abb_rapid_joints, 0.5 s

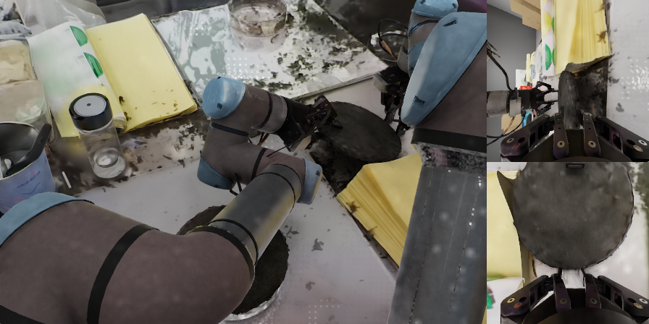R joints 52 -47 77 -121 -89 53, 659 -614 15, 0 0 -100, 100 0 0, 40. L joints 44 -23 51 -163 -125 -60, 658 -430 67, 0 -82 -57, -1 57 -82, 34. Camera 80 16 752, 62 -26 -74, -38 -92 0
T_ROB_R: MoveAbsJ [52.4,-46.6,77.4,-120.6,-89.4,52.8], vmax, fine, tool0;
T_ROB_R: g_MoveTo 39.8;
T_ROB_L: MoveAbsJ [44.2,-22.7,50.6,-163.4,-125.2,-60.3], vmax, fine, tool0;
T_ROB_L: g_MoveTo 33.9;

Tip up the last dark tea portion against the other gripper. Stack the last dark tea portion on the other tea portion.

T_ROB_R: MoveAbsJ [52.0,-46.9,76.2,-119.1,-89.4,52.3], vmax, fine, tool0;
T_ROB_L: MoveAbsJ [44.8,-24.3,50.5,-166.6,-127.8,-62.8], vmax, fine, tool0;
T_ROB_L: g_MoveTo 0.4;
